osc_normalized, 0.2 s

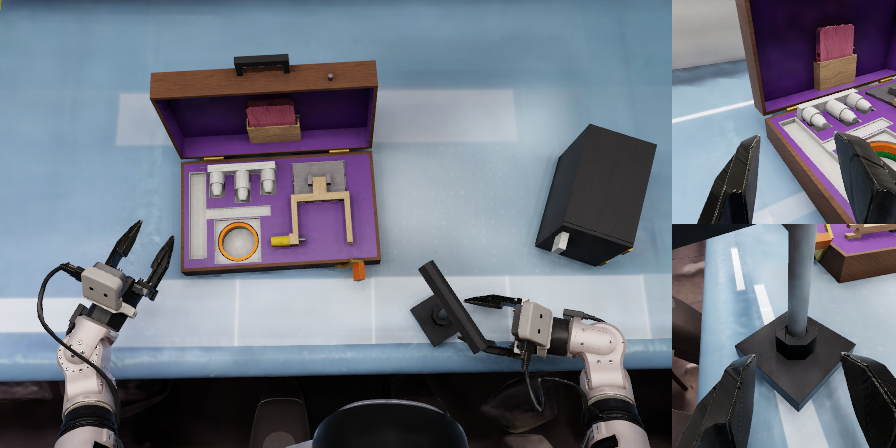R 207 -155 35, 23 92 -32, 97 -24 0, 48. L 315 283 92, 90 -42 -10, -42 -91 1, 45. Camera 98 33 940, 27 0 -96, 0 -100 0

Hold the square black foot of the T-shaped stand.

[-0.001, 0.005, -0.001, 0.008, 0.002, -0.001, -0.16, 0.008, 0.034, -0.002, -0.006, -0.006, 0.027, -0.08]
